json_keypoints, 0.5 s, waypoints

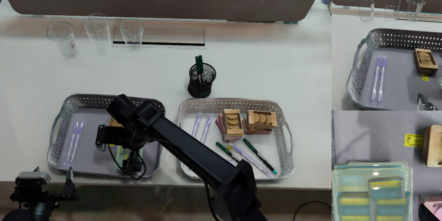R 324 113 73, 1 26 -96, 100 -3 0, 86. L 240 304 120, 97 0 -24, 1 -100 6, 88. Camera 16 5 870, 49 0 -87, 3 -100 1
{"right": {"points": [323.0, 80.9, 188.6, 270.8, 114.0, 72.8, 377.1, 111.0, 72.9]}, "left": {"points": [123.4, 304.0, 149.0, 240.4, 249.8, 123.1, 239.2, 357.4, 116.6]}}

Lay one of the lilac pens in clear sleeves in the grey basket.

{"right": {"points": [308.5, 8.5, 236.0, 261.3, 46.9, 119.4, 366.7, 26.0, 119.4]}, "left": {"points": [130.1, 278.9, 151.5, 244.4, 226.1, 118.0, 246.5, 327.4, 119.1]}}
